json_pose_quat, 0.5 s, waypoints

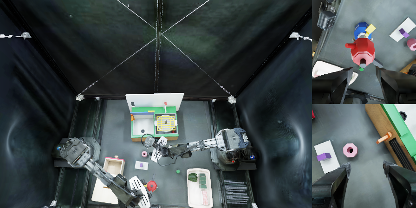R 17 25 108, 23 50 -84, 90 -43 -1, 53. L -208 39 206, 18 -29 -94, 86 51 1, 38. Camera -219 17 1239, 44 -1 -90, 1 -100 2
{"right": {"position": [0.017, 0.025, 0.108], "rotation": [0.155, -0.812, -0.510, -0.240], "gripper": 0.053}, "left": {"position": [-0.208, 0.039, 0.206], "rotation": [0.151, 0.490, 0.855, -0.081], "gripper": 0.038}}

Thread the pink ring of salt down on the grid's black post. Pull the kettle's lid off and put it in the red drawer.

{"right": {"position": [-0.016, 0.046, 0.062], "rotation": [0.156, -0.800, -0.522, -0.251], "gripper": 0.054}, "left": {"position": [-0.208, 0.036, 0.212], "rotation": [0.151, 0.490, 0.854, -0.089], "gripper": 0.037}}
